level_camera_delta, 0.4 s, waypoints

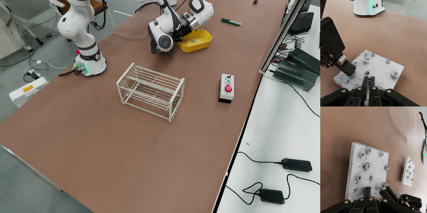R 41 813 1118, 6 64 77, 5 -77 64, 0. L 63 809 1170, -80 55 -23, -28 -1 96, 7. Camera 869, -1 81 59, 100 1 0

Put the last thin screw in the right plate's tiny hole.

R496507498499500500501 L499504500500500500493
